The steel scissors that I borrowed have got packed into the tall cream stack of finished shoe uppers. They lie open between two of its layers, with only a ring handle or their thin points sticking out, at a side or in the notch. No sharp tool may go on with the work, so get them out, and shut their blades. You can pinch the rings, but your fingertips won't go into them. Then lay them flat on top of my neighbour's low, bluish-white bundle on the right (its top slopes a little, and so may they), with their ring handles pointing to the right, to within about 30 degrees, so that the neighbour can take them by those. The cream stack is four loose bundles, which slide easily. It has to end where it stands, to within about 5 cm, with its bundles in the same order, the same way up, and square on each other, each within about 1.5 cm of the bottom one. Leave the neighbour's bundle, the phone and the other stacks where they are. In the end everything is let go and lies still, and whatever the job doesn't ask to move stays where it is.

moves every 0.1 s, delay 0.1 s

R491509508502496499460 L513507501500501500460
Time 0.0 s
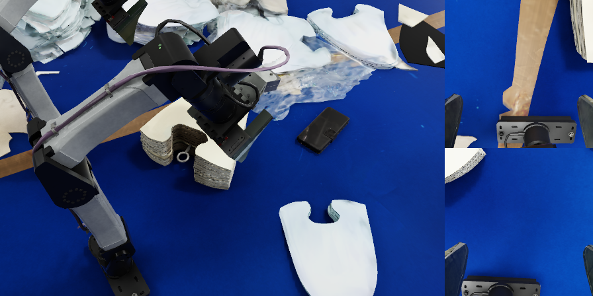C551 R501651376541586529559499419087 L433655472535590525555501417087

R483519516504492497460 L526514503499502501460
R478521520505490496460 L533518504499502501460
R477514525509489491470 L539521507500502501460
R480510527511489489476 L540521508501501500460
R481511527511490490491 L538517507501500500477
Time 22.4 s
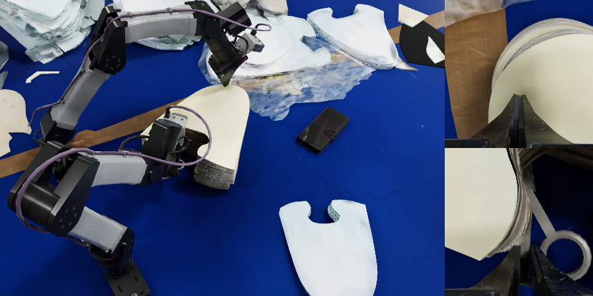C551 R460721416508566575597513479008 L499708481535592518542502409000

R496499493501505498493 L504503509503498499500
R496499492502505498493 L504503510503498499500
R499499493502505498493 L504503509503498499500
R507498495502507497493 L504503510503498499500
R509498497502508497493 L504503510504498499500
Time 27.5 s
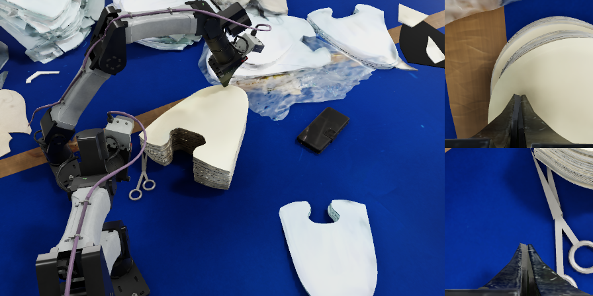C551 R433709410510552585598512481000 L499708481534592517542501409000

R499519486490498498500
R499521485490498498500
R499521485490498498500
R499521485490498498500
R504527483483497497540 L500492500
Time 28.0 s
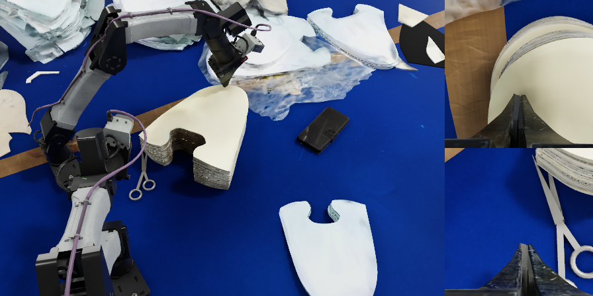C551 R433709410510551585598512481000 L499708481534592517542501409000

R510530482477495497540 L499483500
R513531482473493496540 L495470500
R514524484474492497529 L492458502
R506511489482492498524 L495460505504499497500
R504509489484492499511 L490456510507498493540
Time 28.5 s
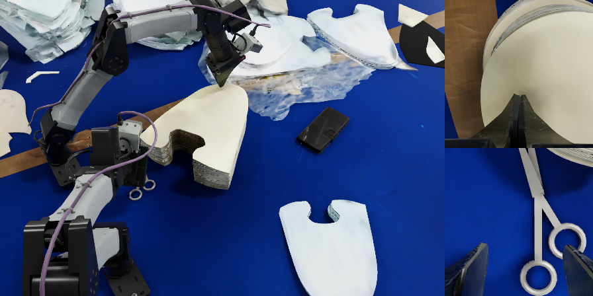C551 R438719406510571570599503483067 L496703477529595510541497409000

R505509488483492499500 L481456511509496492540
R507510488482494499500 L478450512511496489540
R508510488482494499500 L478437514513495485540
R507511486481493499500 L478435518515495482540
R508510486481494499500 L478437521515494481526
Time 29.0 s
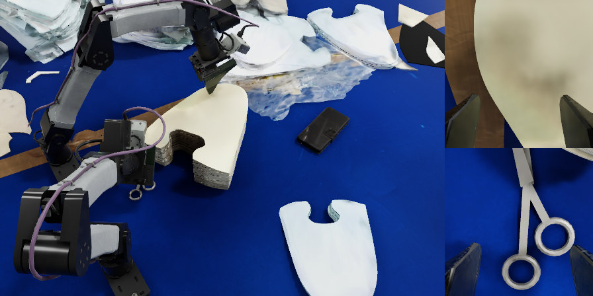C551 R440722405507579560599499489067 L483699472523597507542497409070

R508511486480494499500 L478438523516494480507
R508512484480494500500 L481439523517494480500
R509512483480494500500 L481441522517495480500
R505508484484495500500 L480442522517495481500
R501504485488497501500 L477443521517495481500
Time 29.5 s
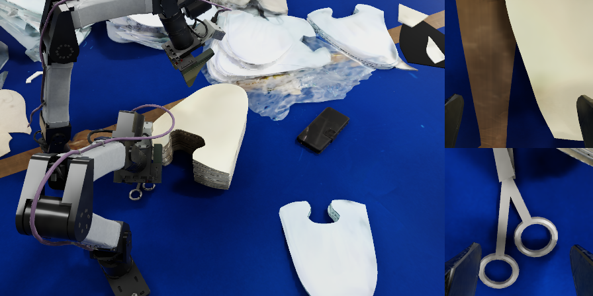C551 R445726404506589545600495496067 L467687470527596511547496412086

R499501486491498501500 L477444521517495481500
R499500487492499502500 L474444519516496484500
R499500488493499502500 L473444519515496486500
R499500488493500502500 L470447516514496490500
R498500489493500502500 L465449513512496492500
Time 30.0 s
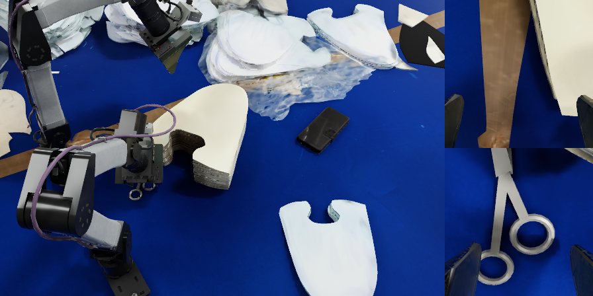C551 R445726403505590544600495498067 L455677471534593516550496414086

R498502489494500501500 L463447511512496493500
R498503490495500501500 L464445512512497493500
R499503492496500501500 L474450512513498492500
R500502495 L477455511513498492500
R500501498 L479459510513498492500
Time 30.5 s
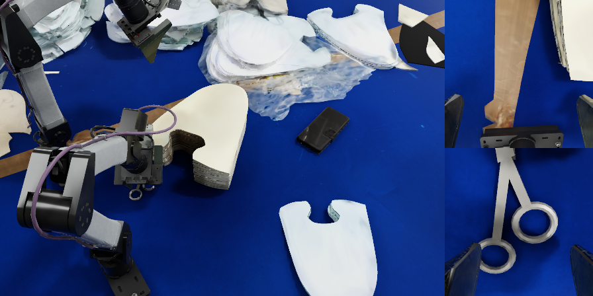C551 R444726401504592538600496499067 L444669470531594514553495415086

L480459512514498492500
L482459512515498491500
L485461512515498491500
L487463512515498491500
L488465513515498491500
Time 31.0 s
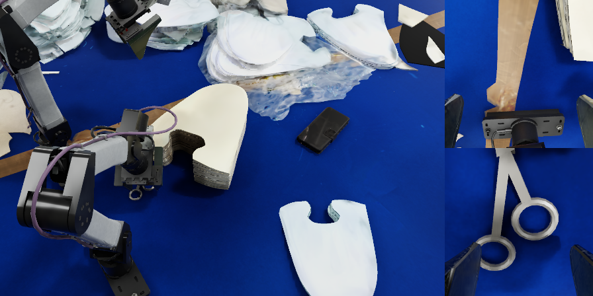C551 R444726400504593538600497499067 L438665469529595513554495416086

L489466514515498491500
L489465514515498491500
L490465514516499491500
L492468513516499491500
L494471513516499491500
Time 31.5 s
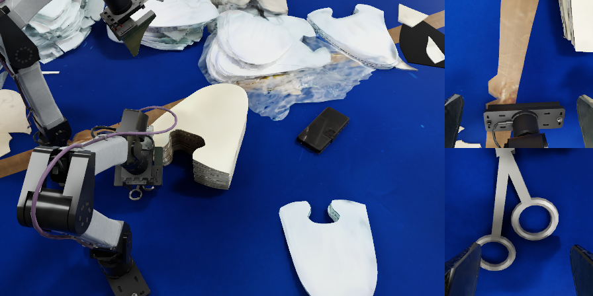C551 R444726400504593538600497499067 L435662469529595512554494416086

L495471514516498491500
L496472515516498491500
L496472515516498491500
L497472515516498491500
L498474514515498491500
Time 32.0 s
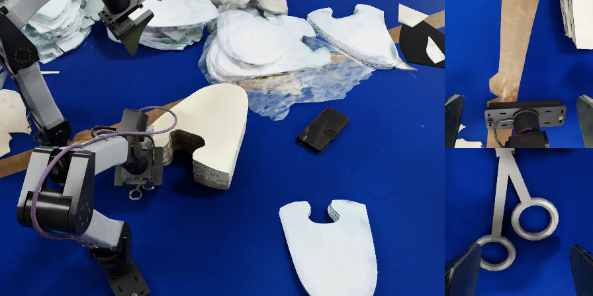C551 R444726400504592538600497499067 L434661469530595513554495416086

L499481512512499494500
L502490512509499496500
L505497512506499498500
L505500509503499499500
L503501505
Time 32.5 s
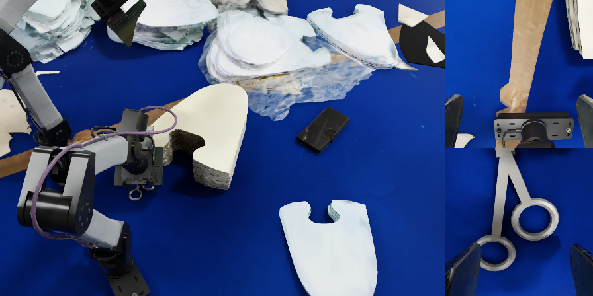C551 R444726400504592538600497499067 L433655471536590523555500416086

L502502502
L501502501
L501502500
L500502500
L500502500
L501502500
L501502499
L501502499
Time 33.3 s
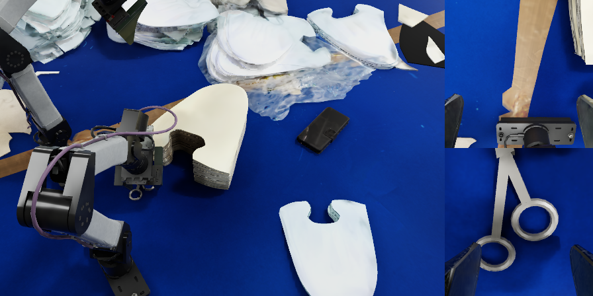C551 R444726401504592538600497499067 L434655472536590525555501417086

hold
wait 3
R500500503501501500500
R501501506502501501500
R501501506
R501501507503502501500
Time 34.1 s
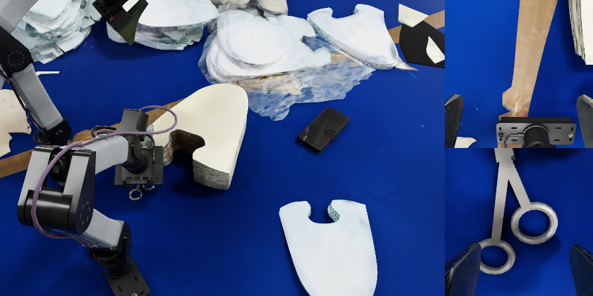C551 R444727402503592539600497499067 L434655472536590525555501417086

R502500509504502501500
R502500507504502501500
R502501507503503501500
R503502506503503501500
R503504504502503501500
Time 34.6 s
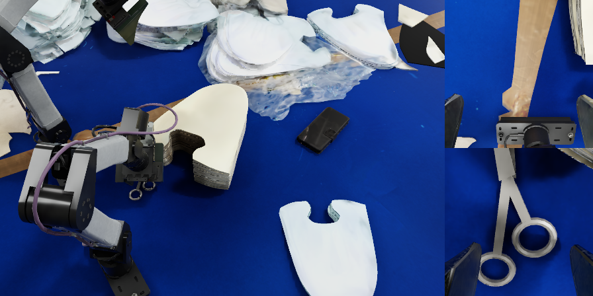C551 R444727405503590543600497499067 L434655472536590525555501417086

R502505502502503501500
R502507500501503501500
R502509498500503501500
R501511495499503502500
R501512493498503502500
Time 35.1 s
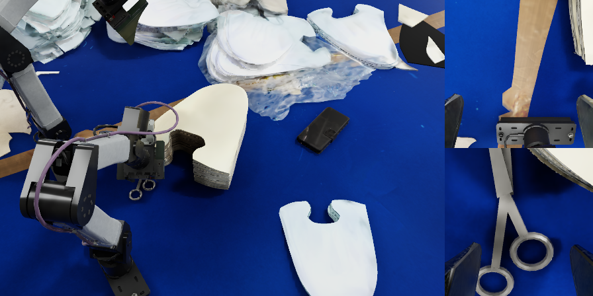C551 R445727407503589545600497499067 L434655472536590525555501417086

R501513492498503502500
R500514490498503501500
R500515489497503501500
R500515489497503501500
R500515489497503501500
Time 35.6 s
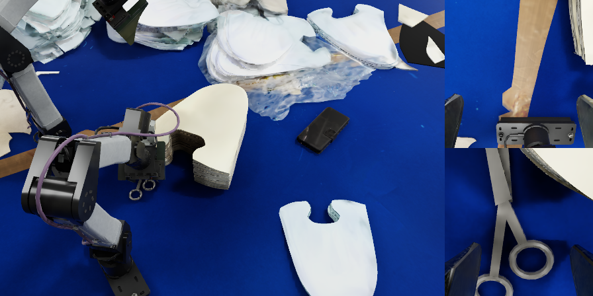C551 R445728408503589546600497499067 L434655472536590525555501417086

R500515489497503501500
R500513488497503501500
R500513487496503501500
R500500500500500500500
hold
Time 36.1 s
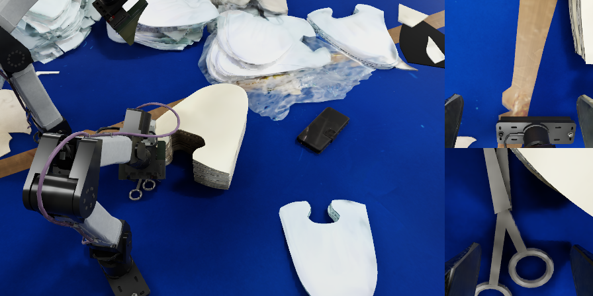C551 R445729409503588548600497498067 L434655472536590524555501417086

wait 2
R500500496
R500500493
R500499492
R500500489
R500500486
R500501484
R499505483
R500508483497500501500
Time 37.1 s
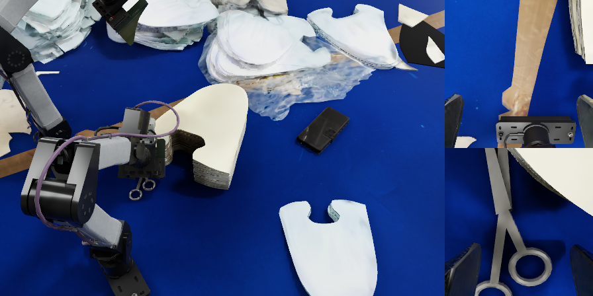C551 R445727410503586550600497498067 L434655472536590524555501417086

R500509483496500501500
R500508484496500500500
R500507485497500500460
R499507485497501500460
R499507486497501500460
